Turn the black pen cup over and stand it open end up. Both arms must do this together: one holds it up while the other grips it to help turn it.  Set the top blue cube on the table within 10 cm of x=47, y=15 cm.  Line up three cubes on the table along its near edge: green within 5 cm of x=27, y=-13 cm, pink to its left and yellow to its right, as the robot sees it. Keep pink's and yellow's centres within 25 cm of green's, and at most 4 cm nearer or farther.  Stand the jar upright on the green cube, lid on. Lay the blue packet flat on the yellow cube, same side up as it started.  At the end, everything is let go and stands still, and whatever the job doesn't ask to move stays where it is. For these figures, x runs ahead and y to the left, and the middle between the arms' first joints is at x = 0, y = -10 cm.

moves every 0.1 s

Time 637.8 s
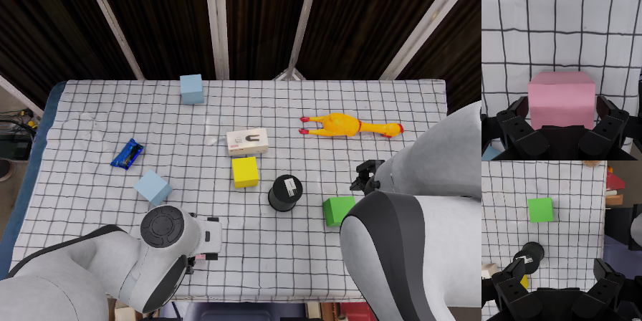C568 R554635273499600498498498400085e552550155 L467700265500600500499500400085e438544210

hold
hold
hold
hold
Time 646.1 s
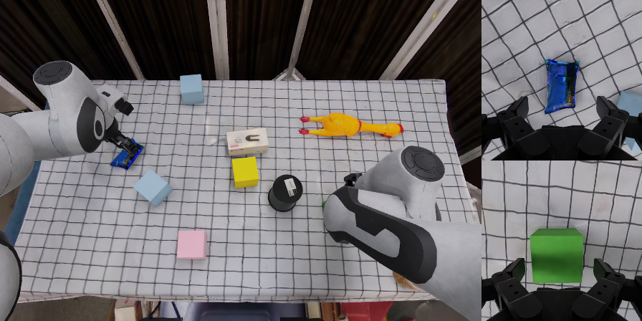C568 R572691287499600497505497400085e557544211 L411692335500600501586500450085e424559242

R500522503
R500521504
R500519505
R500516505502498499500
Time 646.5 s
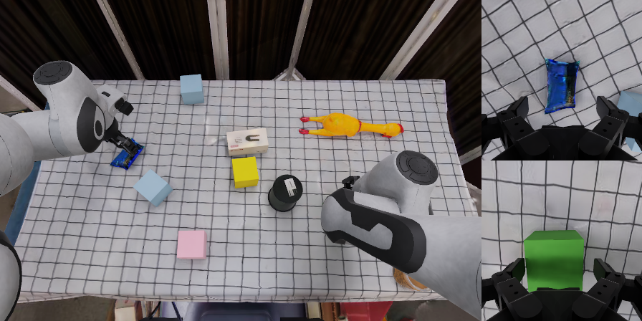C568 R572696286499600496504497400085e557545215 L411692335500600501586500450085e424559242

R499516505502498499500
R499515506502498499500
R499516506502498499500
R499516506
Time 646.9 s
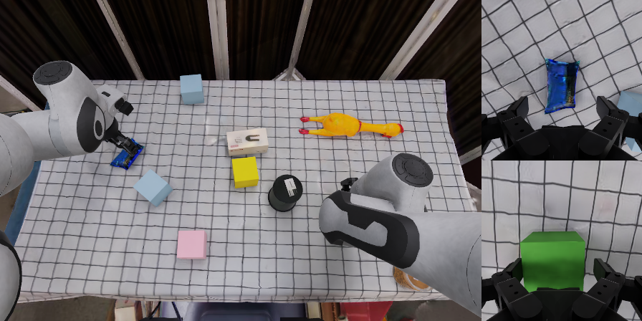C568 R572698286499600496504496400085e557546217 L411692335500600501586500450085e424559242

R499514506
R499511507
R499508507503499500500
R499506507503499500500
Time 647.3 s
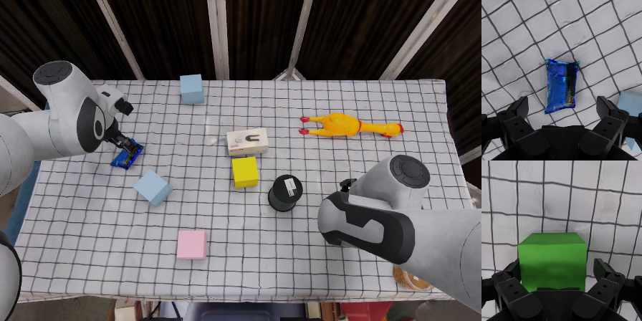C568 R572700286500600496504496400085e557547219 L411692335500600501586500450085e424559242

R499506507503498500500
R499506506502498500500
R499506504
R500505503
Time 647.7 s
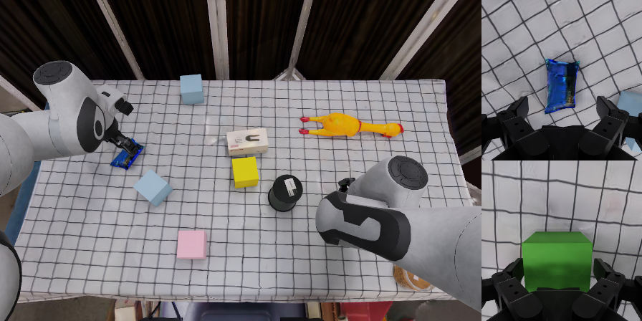C568 R571701287500600498505498400085e557547221 L411692335500600501586500450085e424559242

R501503502
R502500501
R502499500
R501498500
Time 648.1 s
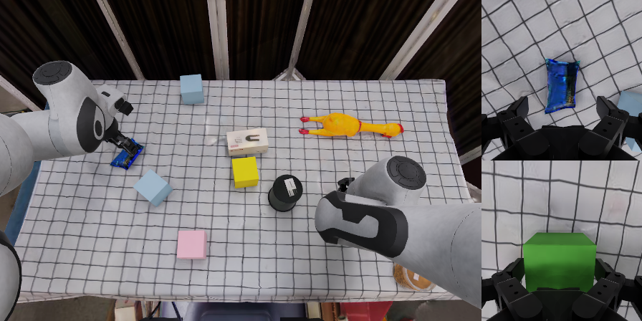C568 R572702288500600498506498400085e557548222 L411692335500600501586500450085e424559242

hold
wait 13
R500500498
R500500498
R500500498
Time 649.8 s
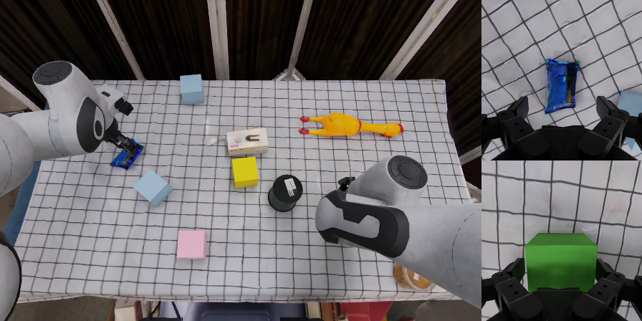C568 R572701288500600499506499400085e557548222 L411692335500600501586500450084e424559242

R500500498500500500460
R500500498500500500460
R500500498500500500460
R500500499500500500460
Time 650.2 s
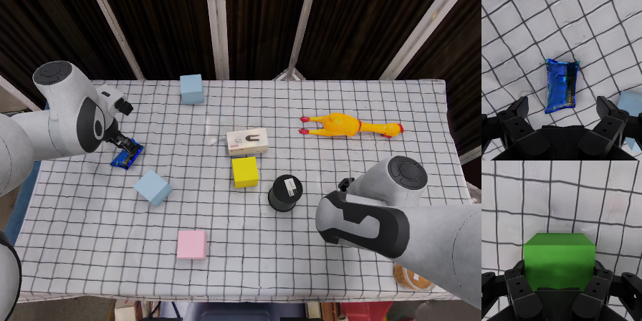C568 R572701288500600499506499400067e557548221 L411692335500600501586500450085e424559242

R500500499500500500460
R500500499500500500460
R500500500500500500460
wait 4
R500491500
R499482500
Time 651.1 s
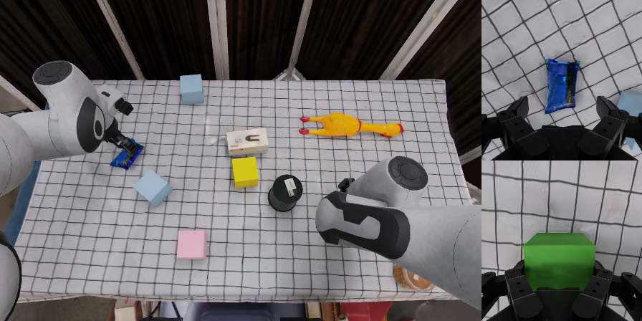C568 R572701287499600498506499400066e557548221 L411692335500600501586500450085e424559242

R487471491
R475463482
R464469474
R457478469501501499490
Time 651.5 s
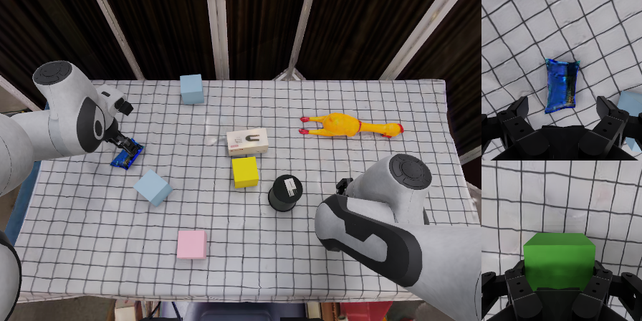C568 R566693284499600498506498400066e556544210 L411692335500600501586500450085e424559242

R455488467
R467495474
R468497477
R466498480501502499490
